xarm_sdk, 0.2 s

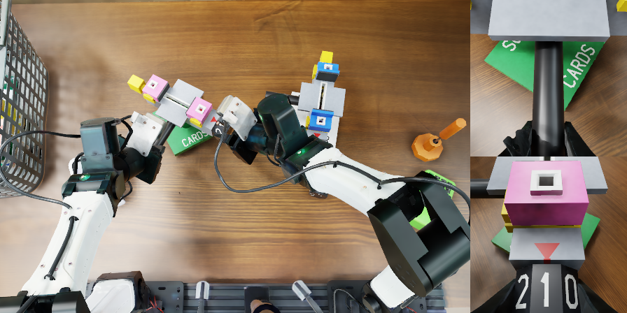R 349 63 102, 41 72 -56, 87 -49 0, 40. L 311 212 95, 57 -32 -76, -49 -87 0, 20. Camera 30 32 906, 30 1 -95, 0 -100 -1
right.set_servo_cartesian([349.1, 63.3, 102.0, 179.6, -55.7, 60.7])
right.set_gripper_position(329)
left.set_servo_cartesian([310.9, 212.3, 94.8, 179.8, -40.5, -29.2])
left.set_gripper_position(166)

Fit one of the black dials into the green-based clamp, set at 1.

right.set_gripper_position(240)
left.set_servo_cartesian([310.9, 212.4, 94.8, 179.9, -40.4, -29.3])
left.set_gripper_position(112)
